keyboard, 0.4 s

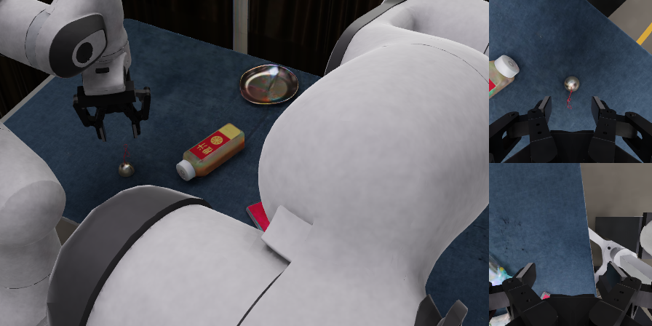R 285 608 513, 0 100 -2, -58 -2 -82, 85. L -233 813 846, 0 100 -1, -99 0 -16, 49. Camera 924, 0 73 68, 100 0 0

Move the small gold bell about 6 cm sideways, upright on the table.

L> x1
